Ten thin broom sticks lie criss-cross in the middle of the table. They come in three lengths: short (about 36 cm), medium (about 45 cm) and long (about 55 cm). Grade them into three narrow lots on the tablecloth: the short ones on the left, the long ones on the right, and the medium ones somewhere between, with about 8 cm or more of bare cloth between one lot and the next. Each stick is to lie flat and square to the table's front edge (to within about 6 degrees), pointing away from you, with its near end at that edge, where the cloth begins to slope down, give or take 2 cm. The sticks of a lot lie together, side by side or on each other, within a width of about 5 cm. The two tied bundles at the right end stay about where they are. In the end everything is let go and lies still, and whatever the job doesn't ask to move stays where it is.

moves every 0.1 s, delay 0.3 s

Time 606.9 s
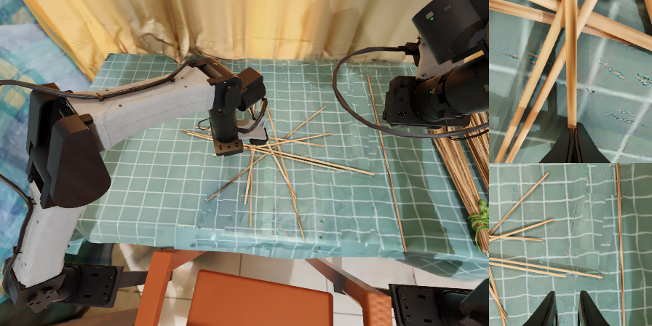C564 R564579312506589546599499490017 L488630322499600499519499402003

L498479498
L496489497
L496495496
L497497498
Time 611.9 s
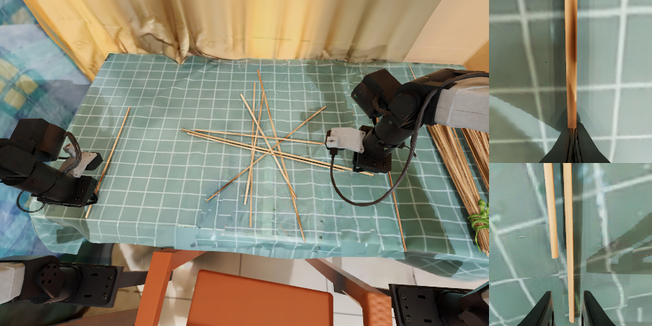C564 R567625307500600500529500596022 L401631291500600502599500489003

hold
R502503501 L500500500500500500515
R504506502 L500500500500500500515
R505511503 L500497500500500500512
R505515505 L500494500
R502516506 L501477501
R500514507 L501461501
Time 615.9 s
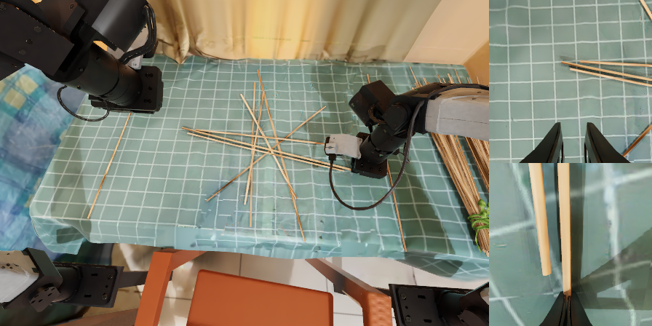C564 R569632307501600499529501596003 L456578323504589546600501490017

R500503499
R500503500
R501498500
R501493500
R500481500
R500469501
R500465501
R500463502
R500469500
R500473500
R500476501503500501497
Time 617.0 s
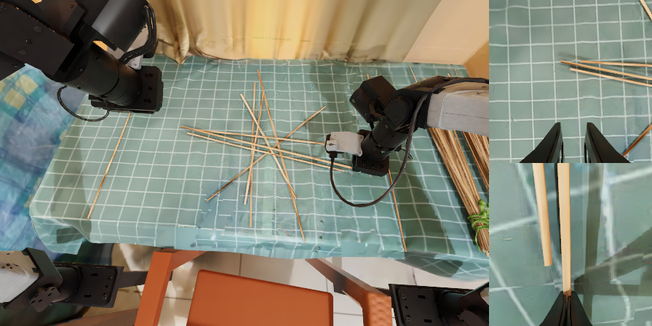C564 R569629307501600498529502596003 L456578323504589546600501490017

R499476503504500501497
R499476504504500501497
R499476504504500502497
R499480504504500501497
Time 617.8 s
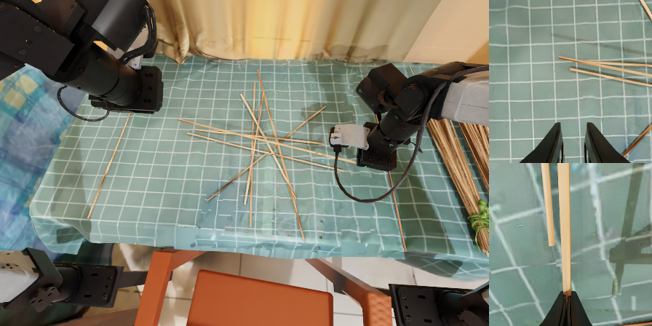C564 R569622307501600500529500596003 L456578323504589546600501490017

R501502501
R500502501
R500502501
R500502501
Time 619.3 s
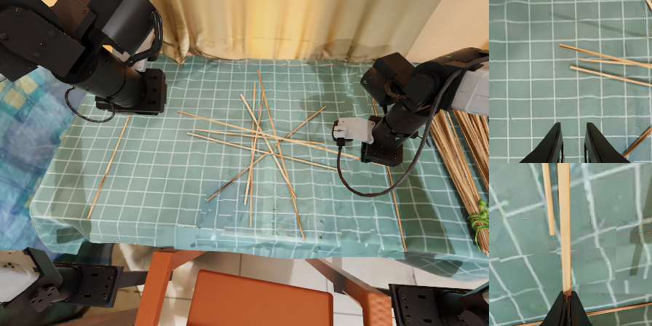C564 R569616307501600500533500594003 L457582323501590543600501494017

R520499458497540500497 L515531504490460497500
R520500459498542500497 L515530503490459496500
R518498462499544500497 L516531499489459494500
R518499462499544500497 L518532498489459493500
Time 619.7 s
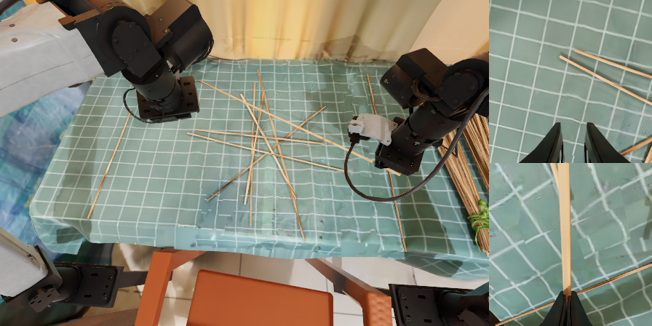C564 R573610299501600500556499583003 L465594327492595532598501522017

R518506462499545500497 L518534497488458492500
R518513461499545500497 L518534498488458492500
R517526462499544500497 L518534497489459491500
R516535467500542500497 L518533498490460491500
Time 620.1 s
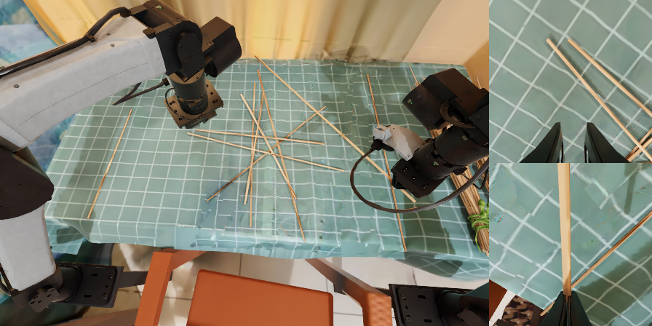C564 R578610287501600500584499554003 L472606330488598518582499557017

R512539475501537501497 L515527499491463491500
R508539483503532501497 L515522502494467491500
R503532494505523502497 L511514502496475493500
R501527500505516502497 L509509502497481495500
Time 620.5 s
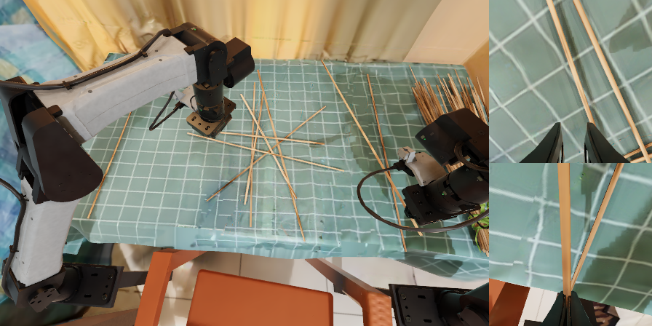C564 R585618274503600495599498517003 L479619330492600505556500583017

R499518505505510502497 L504505500498488497500
R498513505504506502497 L501503500498492499500
R498509503503504502497 L499500499498495500500
R499507501501502501497 L497500498498497501500
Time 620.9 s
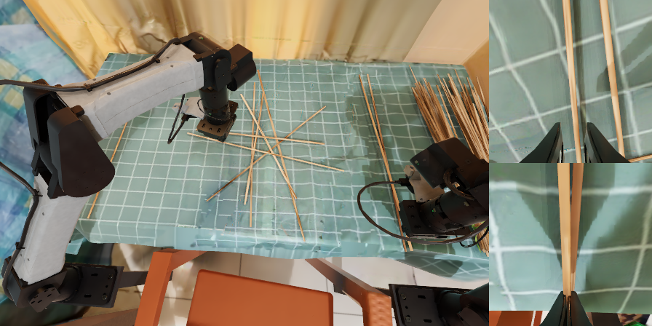C564 R587628269503600495600497495003 L482624331499600501536500593017

R499505499 L496500498498498501500
R500505498 L496500498
R500504497 L496500499
R500504497 L497500498
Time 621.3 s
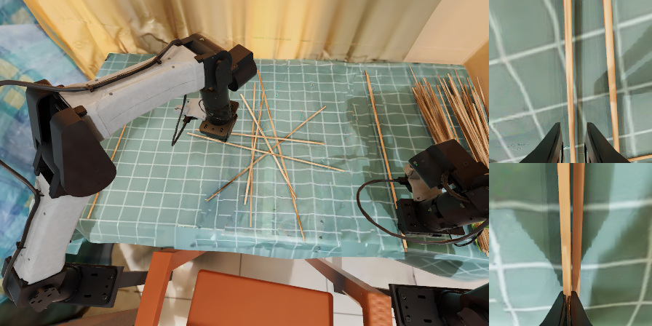C564 R587630271502600498600498492003 L483625331500600501532499595017

R500504497 L497500498
R500502498 L498500497
L499500498
hold
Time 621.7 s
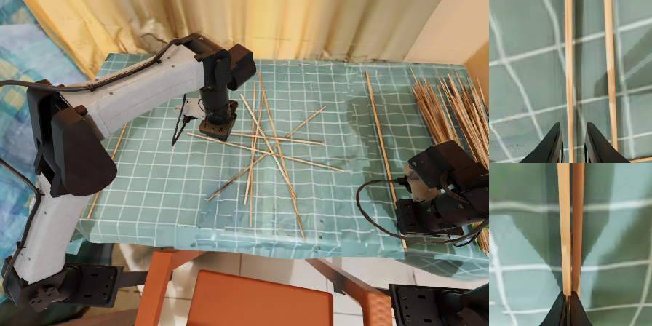C564 R587630270502600498600498492003 L483625332500600500531500595017

hold
hold
hold
R500500500500500500515 L501503500500500500508
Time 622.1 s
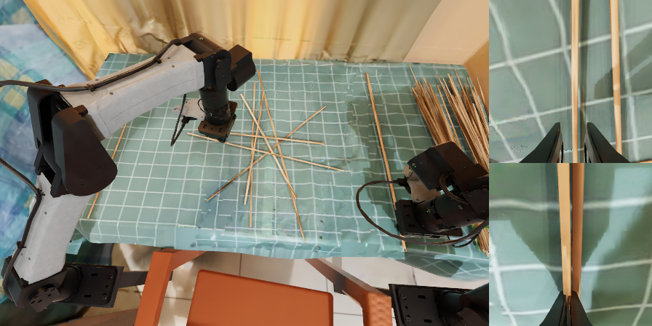C564 R586631270501600498600499491003 L482625331500600499531501595017

R500500500501500500515 L501506500500499500508
R500497500500500500512 L501511500500499500505
R500494500 L501516501
R499477501 L501519500
R499460502501500500500 L501519501
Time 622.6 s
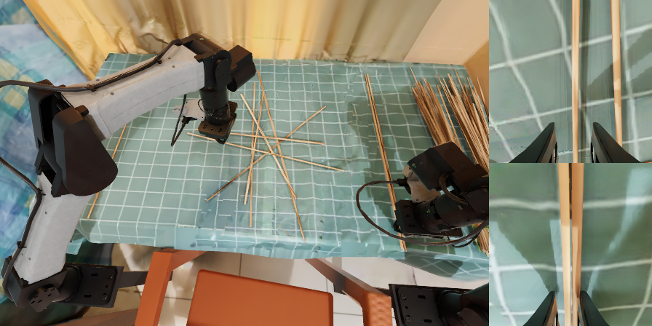C564 R587631270501600498600499491017 L482625331499600499531502595025

R493440514505500500500 L502516502
R489430520507500500500 L503514502
R482428531510501498500 L502511502
R477429538513500496500 L501509501
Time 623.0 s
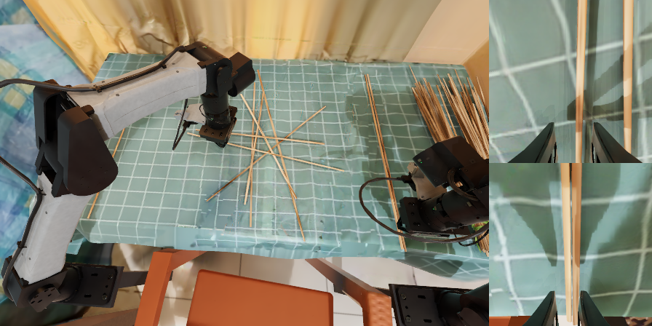C564 R586625272501600500600499491017 L482629330498600498530503595026

R475432545515501494500 L502507501
R476434549516502494500 L501505501
R477443551518503494500 L501505501
R478451552519503494500 L501505500
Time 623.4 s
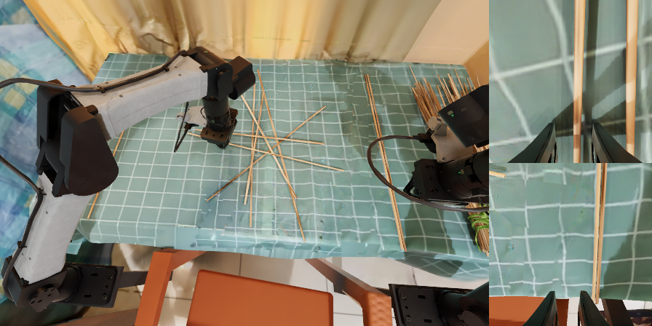C564 R578601285498599516600504492017 L482631331499600498530502595026

R481469546517503493500 L500504500
R483480542515503494500 L500504500
R488489533513502495500 L500504500
R491490528512502497500 L500504500
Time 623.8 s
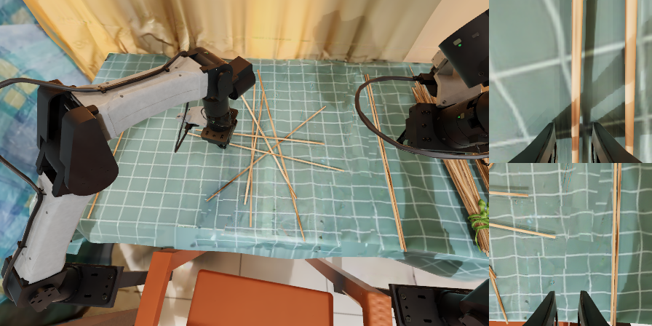C564 R568583301500594533600503492017 L482631331499600499530502595026

R494489520510501498500 L500504500
R495489515508501499500 L500504500
R495490512506500499500 L500504500
R495491511506500499500 L500504500
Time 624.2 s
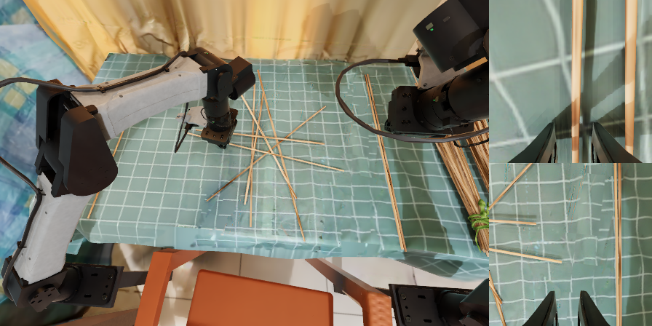C564 R565582308505592540600499490017 L482631331499600499530501595026

R495491510505500499500 L500504500
R495492510505500499500 L501504500
R496493508504500500500 L500504500
R499496505 L500504500
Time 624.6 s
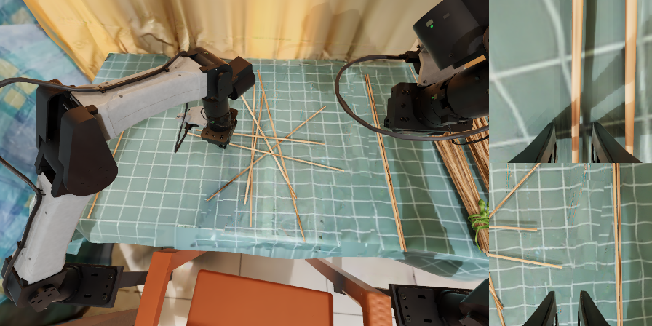C564 R565581309505591542599499490017 L482631331499600499530501595026

R500498502 L500504500
L500504500
L500504500
L500504500
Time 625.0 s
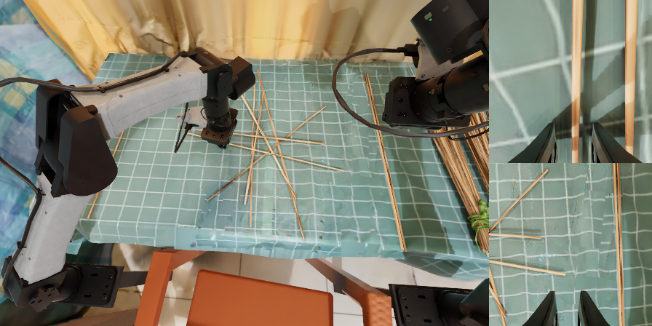C564 R564580311506589545599499490017 L482631331500600499530501595026

L500504500
L500504500500500500474
L500504500500500500474
L498504497499500501491
L498503497
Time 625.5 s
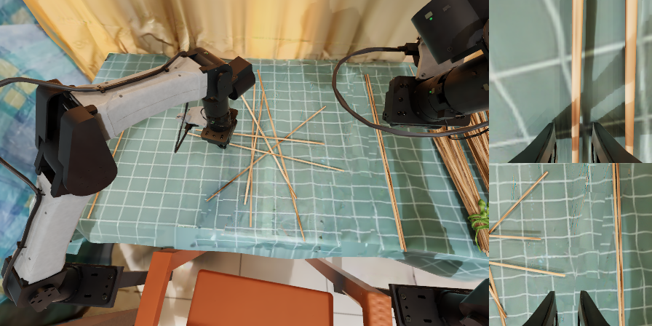C564 R564579312506589545599499490017 L482631331500600499530501595017

L498504497
L498503497
L498503497
L498503497
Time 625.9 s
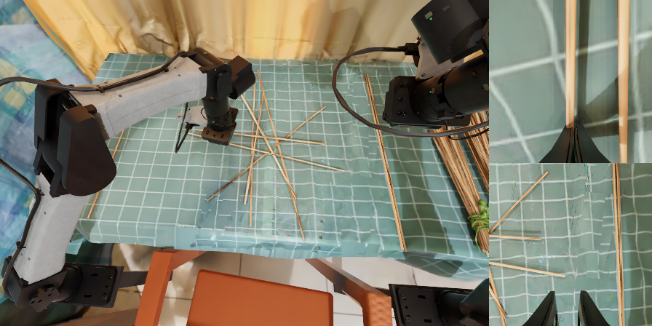C564 R564579312506589545599499490017 L483632332501600500530500595003

L498499497
L498494497
L498481497
L498469497
L499465498
L499467497
L496479494
L495488493497501502497
L496491495
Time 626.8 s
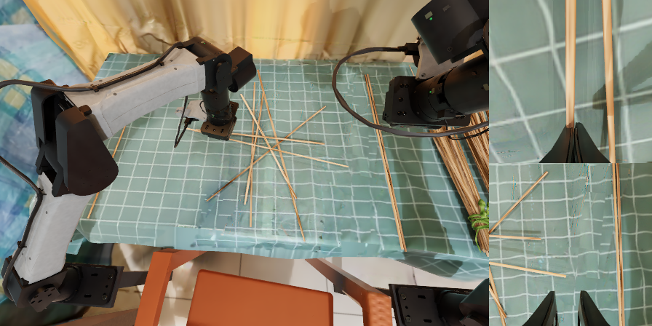C564 R564579312506589545599499490017 L483626333501600501530499595003

L498491497
L499490498
L499490499
L499491499
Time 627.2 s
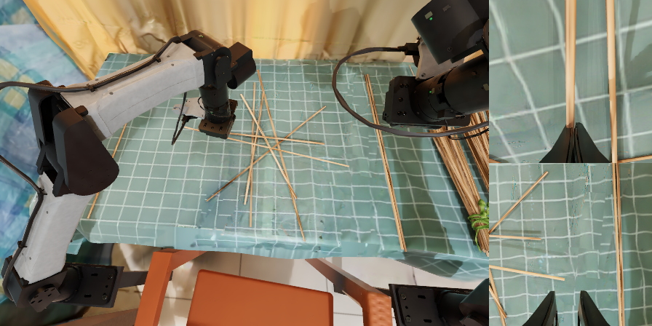C564 R564579312506589545599499490017 L483624331500600499530501595003

L499494499
L499497499
L500498500
L500498501
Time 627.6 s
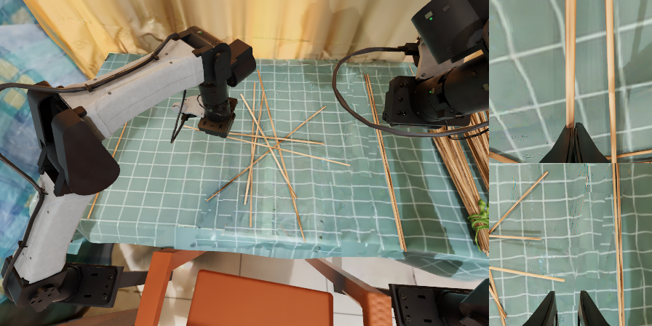C564 R564579312506589545599499490017 L482622331500600499530501595003

L501498501
hold
hold
L499492500
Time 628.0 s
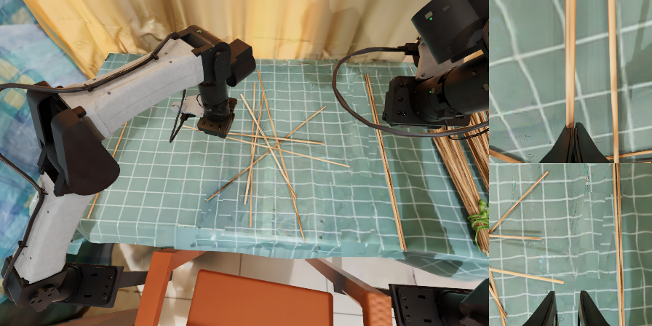C564 R564580311506589545599499490017 L482622331499600498530502595003

L498485500
L494477502501504500497
L489472504501508500497
L480480508500515501497
L473489512499521502497
L467495518499528502497
L465495522500534501497
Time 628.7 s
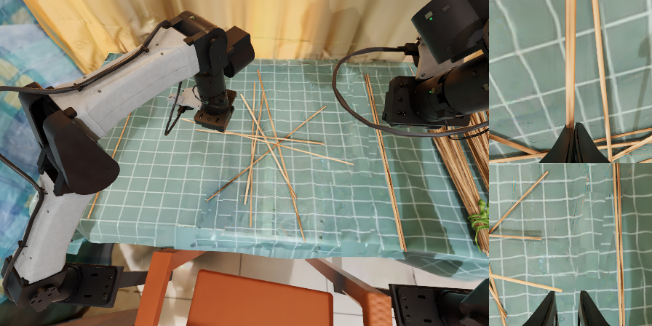C564 R564580312506589545599499490017 L482615332501600500535500594003

L463495524501539500497
L462495524501543500497
L462495523501544500497
L463492524502545499497
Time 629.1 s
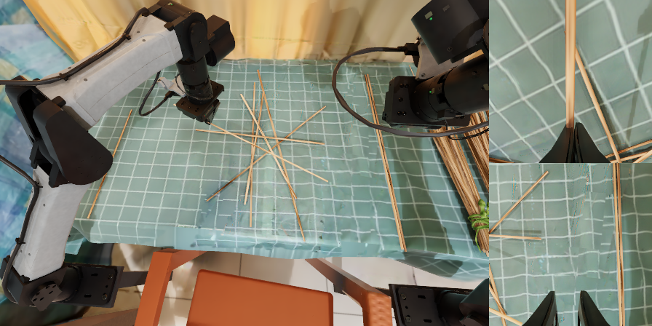C564 R564580312506589545599499490017 L472615339500600498557502582003

L463494525502546499497
L463497525502546499497
L465509525503545499497
L467523524502544499497
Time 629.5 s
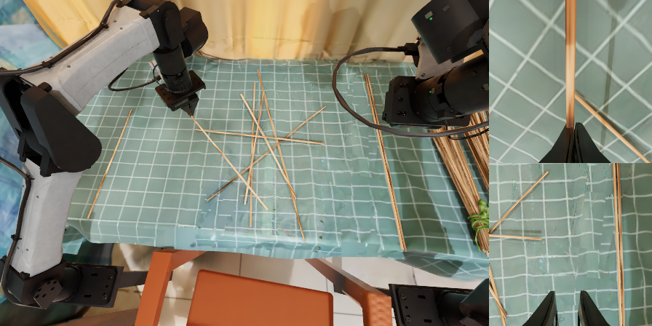C564 R564580312506589545599499490017 L459616346499600497584502554003

L473534522502538500497
L480532523504533498497
L489529520505524498497
L495527516505517498497
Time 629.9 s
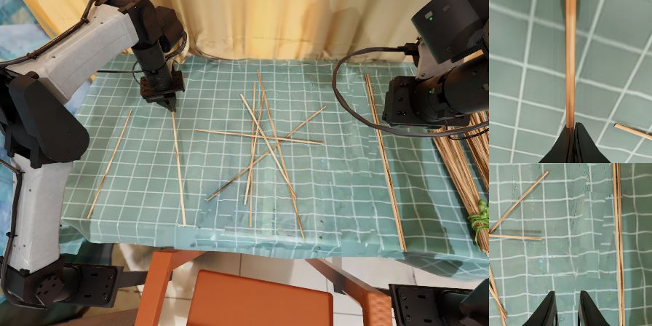C564 R564580312506589545599499490017 L447620352499600495598502517003

L500521513505511499497
L502516511504506499497
L502511510504503499497
L501509507503501500497
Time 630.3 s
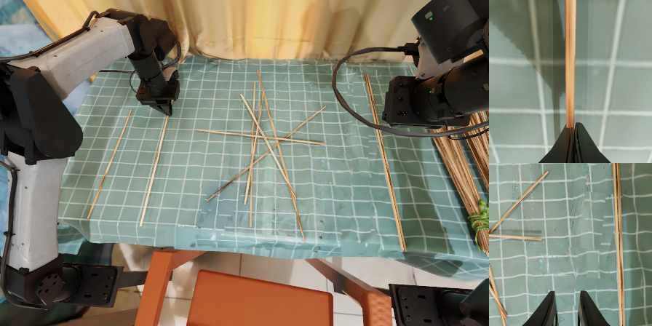C564 R564580312506589545599499490017 L442628355499600496600501494003

L500509505
L500508504
L500508504
L499508504
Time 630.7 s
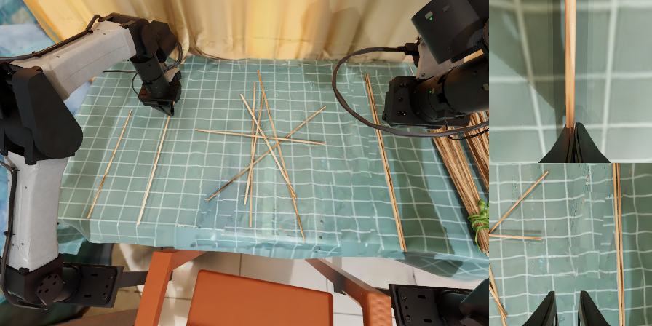C564 R564580311506589545599499490017 L443629357500600498600500491003

L499507503
L499505503
L499503502
L499502501
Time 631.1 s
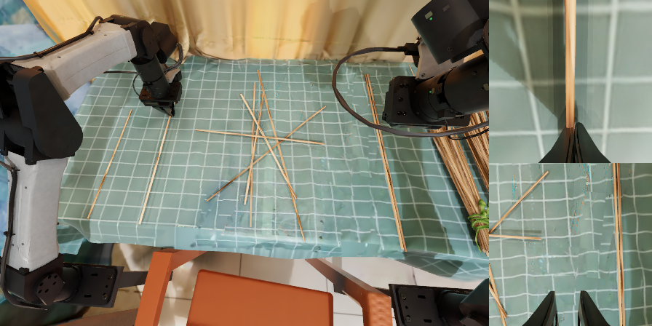C564 R564580311506589545599499490017 L443630357500600499600500491003

hold
hold
hold
hold
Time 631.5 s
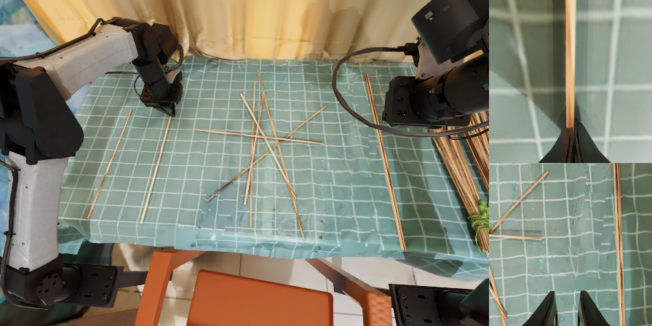C564 R564580311506589545599499490017 L443631358500600499600500491003

L500500500500500500523
L500500500500500500523
L500499500500500499517
hold
hold
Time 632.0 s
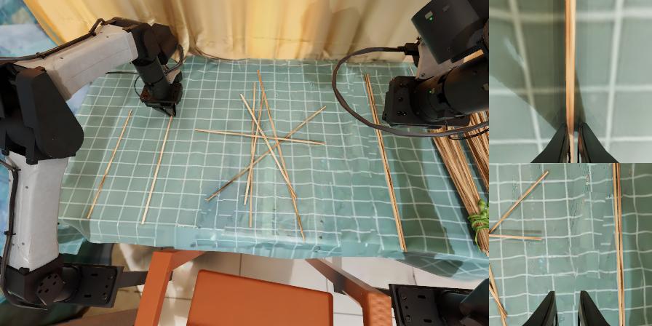C564 R564580311506589545599499490017 L443631358500600499600500491017

hold
L500497500
L500495500
L500482500
L501469500
L506465498500506500500
L510469493500511500500
L519485483498523502500
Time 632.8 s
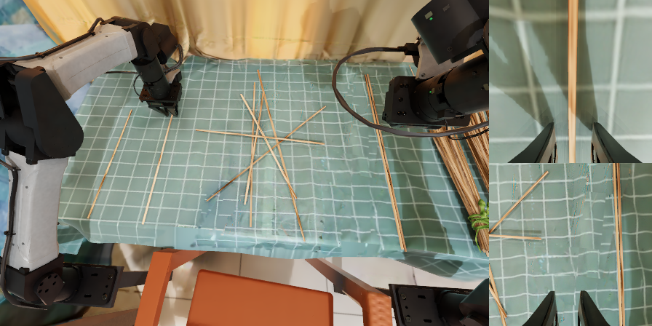C564 R564580311506589545599499490017 L442629358500600500600500491026

L527495478498532502500
L537495478500540502500
L540493479502544501500
L540487485505545498500
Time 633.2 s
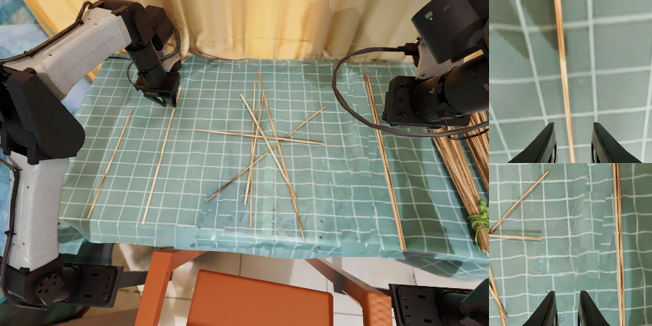C564 R564580311506589545599499490017 L445622358500600502598500479026

L538485487507546497500
L538481489508546496500
L541477490508547495500
L544475491508547494500
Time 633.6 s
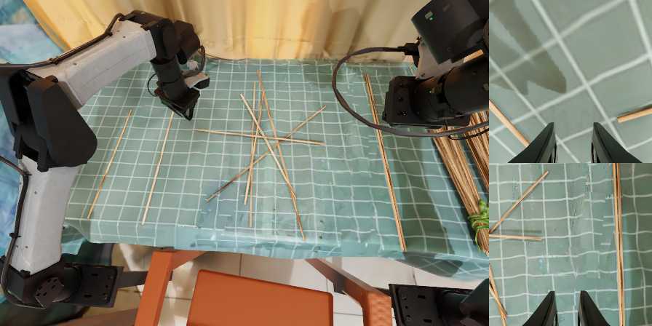C564 R564580311506589545599499490017 L457626350498600498581500441026

L544476489507547493500
L544477490507546493500
L544480489506546492500
L540488490504541492500
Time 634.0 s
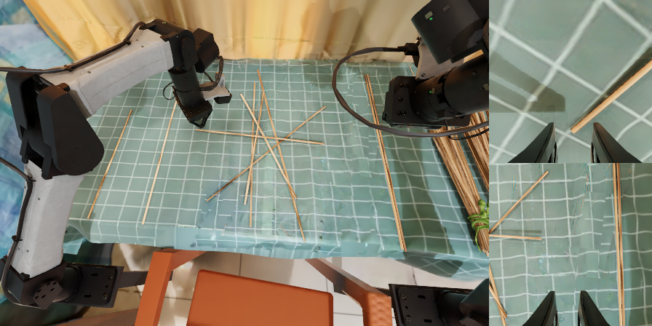C564 R564580311506589545599499490017 L468626345500600500546501411026

L535498489502536493500
L527505491501527495500
L521509493500520496500
L516505496500513496500
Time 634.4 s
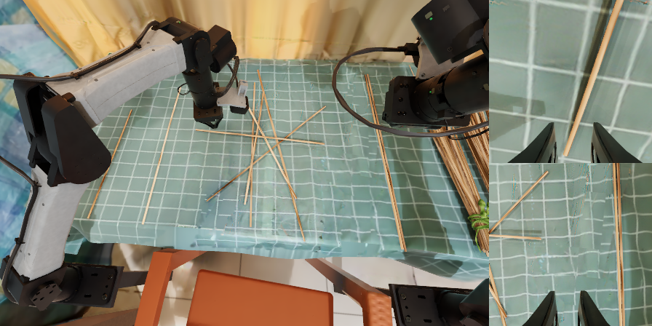C564 R564580311506589545599499490017 L478622341505600504505504400026

L512501497500508496500
L510499497500504496500
L509498497499502497500
L509498496499502497500
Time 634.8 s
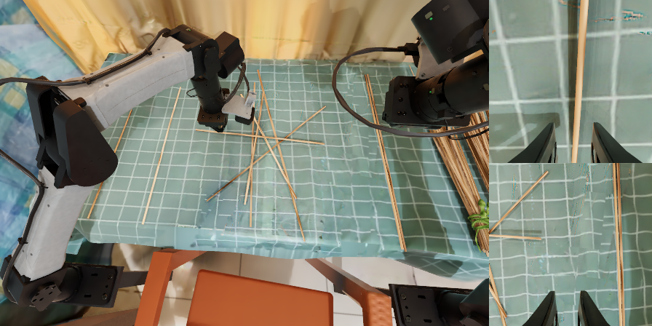C564 R564580311506589545599499490017 L482625340507600503487504401026

L509497496499502497500
L508497497499501497500
L507497498
L504497500
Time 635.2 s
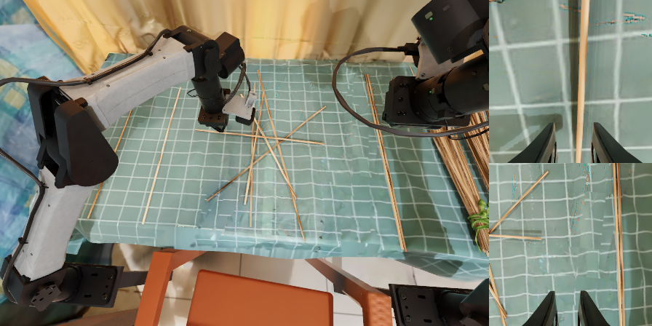C564 R564580311506589545599499490017 L483625340508600503485505401026

hold
hold
L499502499
hold
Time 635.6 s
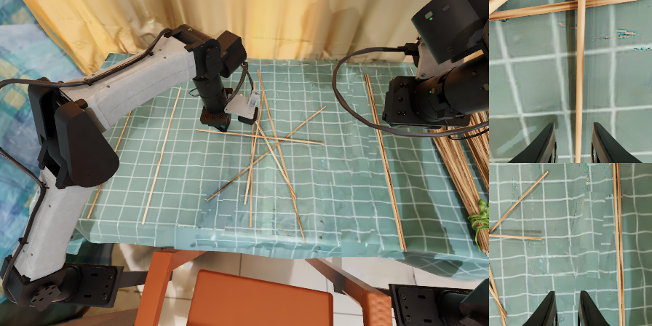C564 R564580311506589545599499490017 L485624339511599503484505401026

hold
hold
hold
L500503499
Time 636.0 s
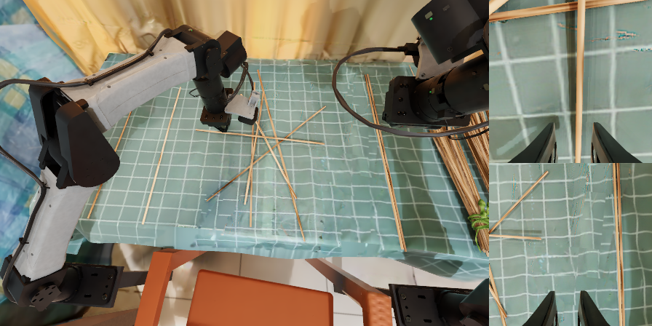C564 R564580311506589545599499490017 L485625339511599503484505401026

L501506498
L502511497500501500500
L503516497
L502517498
L503513502
L503510503
L502508503
L502506502
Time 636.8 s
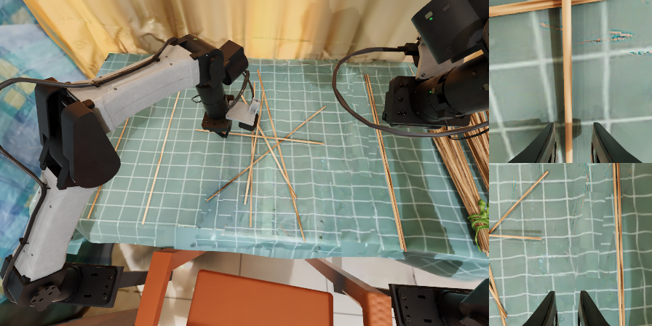C564 R564580311506589545599499490017 L485629337509600501483502401026

L501505501
L501504501
L501504501
L501504501
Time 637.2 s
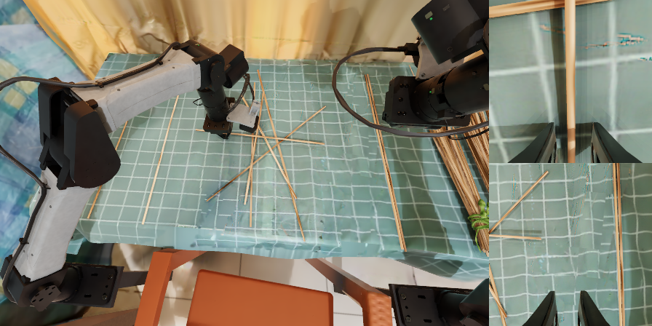C564 R564580311506589545599499490017 L485631338510600502483503402026

L501504501
L501504501
L501504501
L501504501
L501504501
L501504501
L501504501
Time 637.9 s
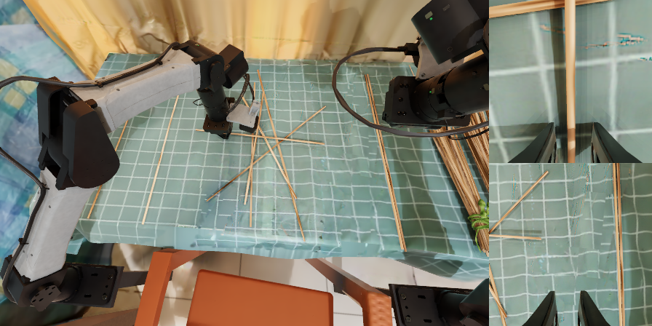C564 R564580311506589545599499490017 L485631338510599502483504402026

L501504501
L501504501
L501504501
L501504501501500500474
L501504501501500500474
L500503502501500500491
L500503502
L500503502
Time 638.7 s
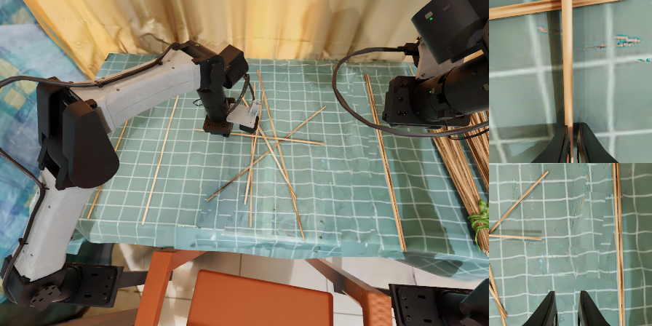C564 R564580311506589545599499490017 L485631337510599501483503402006

L500503502
L500503502
L500503502
L500498502
L500494502
L500482502
L500470502
L500466503
L497469499
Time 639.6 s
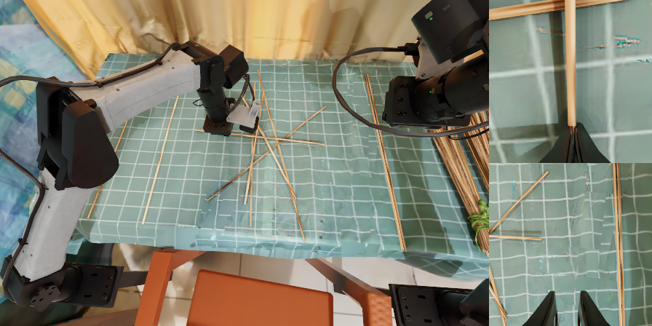C564 R564580311506589545599499490017 L485631338510599502483503402003

L493483494498500503497
L491494492497500504497
L492498493497500504497
L493498494497500504497
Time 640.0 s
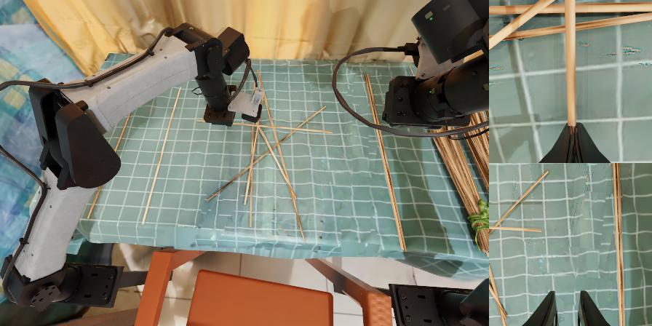C564 R564580311506589545599499490017 L488622340514599506483508402003

L493497495498500503497
L494496496498500503497
L496494497
L497494499
